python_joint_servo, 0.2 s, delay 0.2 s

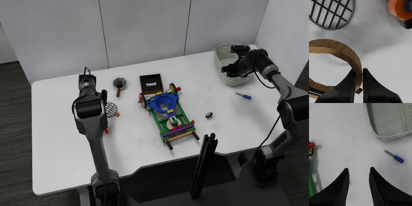R joints 5 83 -67 1 51 11, 356 -275 217, 45 6 -89, -11 -99 -12, 28. L joints 5 113 -78 14 53 97, 403 360 74, 10 20 -97, -97 23 -5, 8. Camera -433 230 1231, 57 -12 -81, -21 -98 0
right.servo_j([0.088, 1.442, -1.164, 0.019, 0.885, 0.198])
right.gripper.move(0.028)
left.servo_j([0.091, 1.976, -1.368, 0.248, 0.922, 1.700])
left.gripper.move(0.008)

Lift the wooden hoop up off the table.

right.servo_j([0.096, 1.303, -1.091, 0.219, 0.927, 0.281])
left.servo_j([-0.025, 1.703, -1.048, 0.341, 0.667, 1.611])
left.gripper.move(0.000)
